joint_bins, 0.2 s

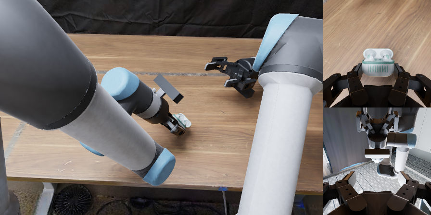R joints -195 -33 61 -7 -52 -13, 544 -106 188, -54 79 29, -82 -57 0, 78. L joints -217 -72 137 -188 -100 14, 462 11 65, 32 -46 -83, -82 -58 1, 57. Camera -100 30 723, 69 2 -72, 4 -100 0

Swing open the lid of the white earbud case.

128 127 129 127 129 128 235 124 135 119 151 136 128 52
